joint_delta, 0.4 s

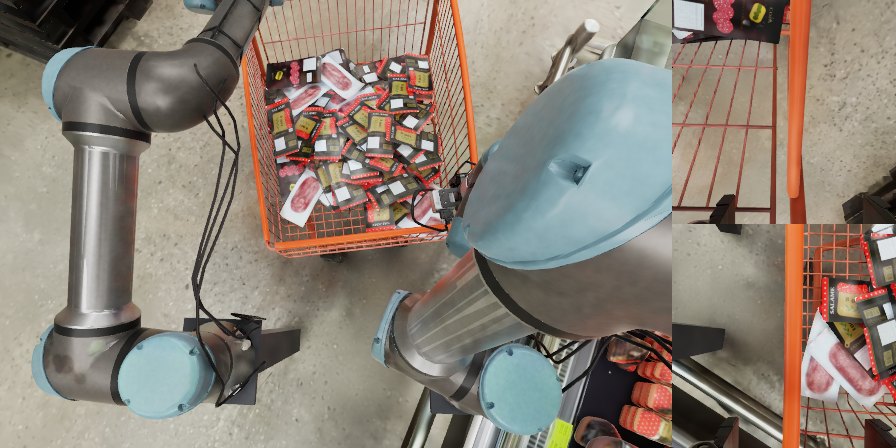R joints 65 -77 151 -165 -90 57, 326 -255 783, -1 0 -100, 99 15 -1, 87. L joints 85 -18 39 -143 -82 -12, 1004 341 836, 53 10 -84, -18 98 0, 88. Camera 84 -19 1616, 26 5 -97, 3 -100 -5

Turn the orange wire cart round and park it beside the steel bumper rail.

R503541506453499507500 L501540448512500500500
